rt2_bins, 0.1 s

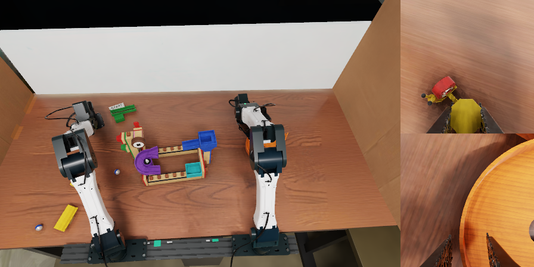R 468 -301 47, 19 -42 -89, -89 -45 2, 30. L 574 451 31, 67 24 -70, 33 -94 0, 22. Camera -150 -30 964, 56 -2 -83, -4 -100 0

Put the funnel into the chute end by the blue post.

0 128 128 128 128 128 128 181 128 128 128 128 128 128 255
